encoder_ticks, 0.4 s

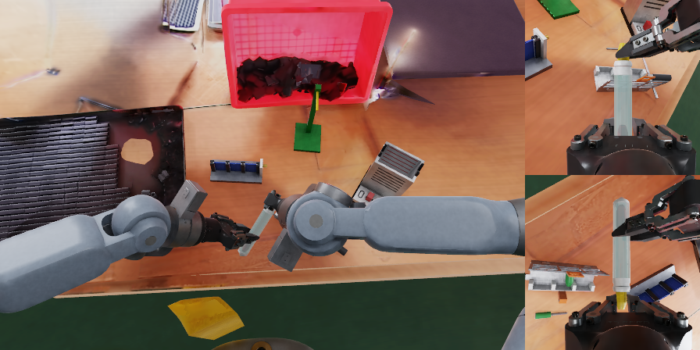R joints 34 48 -77 123 -20 -27 -60, 448 -50 133, 46 15 -87, 40 84 36, 15. L joints -17 -34 70 -114 -98 36 -3, 390 3 84, 12 -64 -76, -75 -56 36, 25. Camera 155 0 901, 43 -3 -90, -5 -100 1
2440,2599,1171,3443,1819,1741,1364,15,1854,1657,2847,748,932,2457,2012,25

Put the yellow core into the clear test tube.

2437,2602,1172,3442,1820,1733,1362,30,1854,1657,2847,748,932,2457,2012,0
